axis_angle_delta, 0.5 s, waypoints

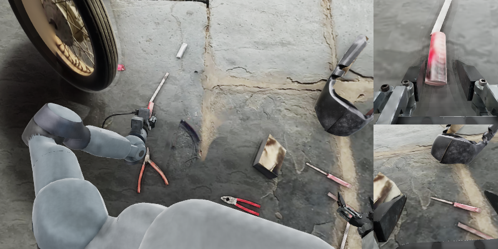R 313 -464 274, 81 13 -58, 15 -99 -2, 101. L 449 348 19, 72 13 -68, 17 -99 0, 42. Camera 102 53 1207, 28 9 -96, 31 -95 0

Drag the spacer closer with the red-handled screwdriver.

right position: 0.0 0.0 0.0; rotation: -0.52 0.16 -0.84 0.1
left position: -0.4 0.0 -0.3; rotation: 0.51 -0.82 0.24 0.8; gripper: 4.2
